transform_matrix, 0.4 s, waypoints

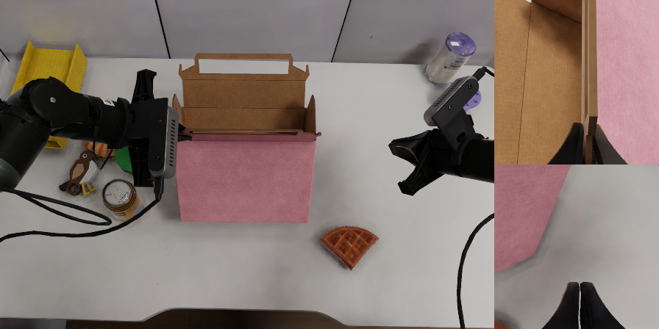R 322 -246 230, 48 52 -71, 73 -68 0, 0. L 319 99 274, 25 -63 -74, -95 0 -32, 2. Camera 10 5 863, 40 -1 -91, 0 -100 1
right matrix: 0.485 0.732 0.479 0.322 0.518 -0.682 0.517 -0.246 0.705 -0.003 -0.710 0.230; gripper: 0.000
left matrix: -0.206 -0.946 0.249 0.319 -0.778 0.004 -0.629 0.099 0.594 -0.324 -0.736 0.274; gripper: 0.002

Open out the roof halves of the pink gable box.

right matrix: 0.482 0.733 0.481 0.321 0.518 -0.681 0.519 -0.246 0.707 -0.001 -0.707 0.231
left matrix: -0.207 -0.930 0.303 0.329 -0.766 -0.039 -0.642 0.099 0.609 -0.365 -0.704 0.294; gripper: 0.000
